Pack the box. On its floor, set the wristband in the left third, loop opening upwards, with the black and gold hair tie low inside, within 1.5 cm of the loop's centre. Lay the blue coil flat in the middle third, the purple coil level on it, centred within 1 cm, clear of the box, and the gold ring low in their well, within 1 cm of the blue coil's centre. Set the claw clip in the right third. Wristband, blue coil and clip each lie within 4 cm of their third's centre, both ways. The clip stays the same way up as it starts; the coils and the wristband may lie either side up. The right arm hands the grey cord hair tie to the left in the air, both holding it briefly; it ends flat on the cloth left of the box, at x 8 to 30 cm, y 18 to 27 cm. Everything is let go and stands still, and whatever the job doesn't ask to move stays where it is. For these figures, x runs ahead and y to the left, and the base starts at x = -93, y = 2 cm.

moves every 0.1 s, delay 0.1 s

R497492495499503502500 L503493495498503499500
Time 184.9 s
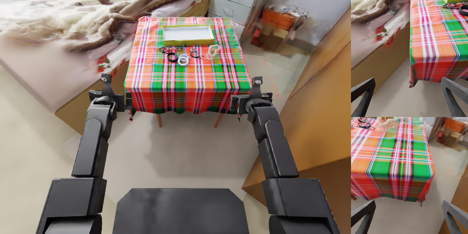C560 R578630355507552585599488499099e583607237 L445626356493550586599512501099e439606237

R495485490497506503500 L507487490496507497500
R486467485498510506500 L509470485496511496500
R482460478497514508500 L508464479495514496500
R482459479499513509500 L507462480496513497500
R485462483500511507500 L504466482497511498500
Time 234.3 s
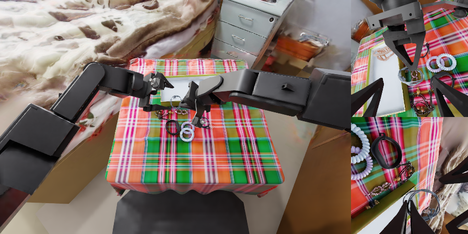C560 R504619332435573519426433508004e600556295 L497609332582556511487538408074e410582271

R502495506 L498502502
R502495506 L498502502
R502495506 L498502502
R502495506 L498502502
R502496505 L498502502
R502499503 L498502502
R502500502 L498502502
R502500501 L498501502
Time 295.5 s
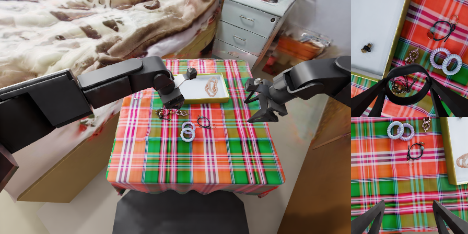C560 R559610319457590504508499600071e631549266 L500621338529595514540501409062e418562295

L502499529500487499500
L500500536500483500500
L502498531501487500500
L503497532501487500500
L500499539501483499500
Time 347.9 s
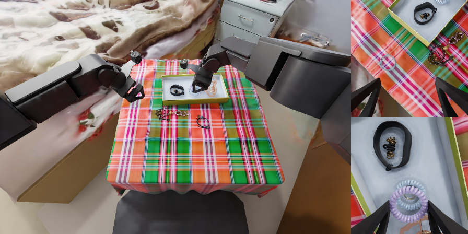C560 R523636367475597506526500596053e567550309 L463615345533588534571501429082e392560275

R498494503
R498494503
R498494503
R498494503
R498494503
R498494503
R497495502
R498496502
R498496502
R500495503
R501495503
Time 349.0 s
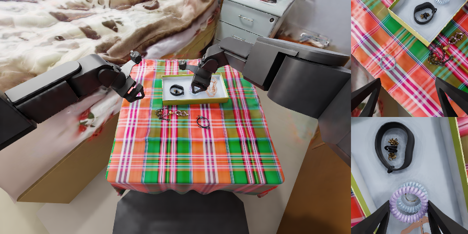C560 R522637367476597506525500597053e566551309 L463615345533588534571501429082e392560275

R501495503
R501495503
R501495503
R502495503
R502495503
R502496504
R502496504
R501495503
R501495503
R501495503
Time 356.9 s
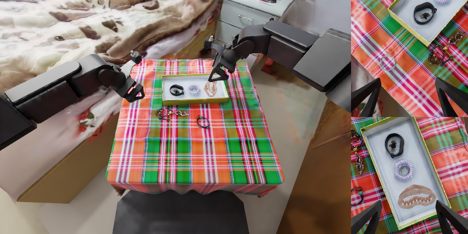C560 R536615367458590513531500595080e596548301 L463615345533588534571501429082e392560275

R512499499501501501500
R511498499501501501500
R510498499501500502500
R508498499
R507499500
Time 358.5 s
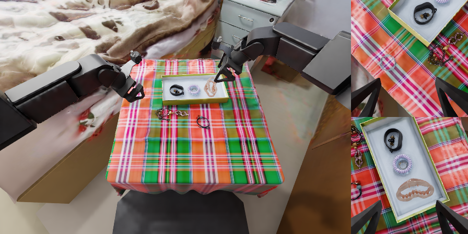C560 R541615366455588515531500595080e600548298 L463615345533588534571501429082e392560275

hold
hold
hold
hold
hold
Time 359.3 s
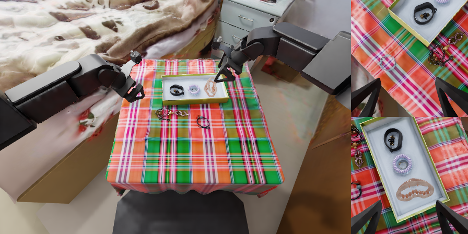C560 R541615366455588515531500595080e600548298 L463615345533588534571501429082e392560275

done
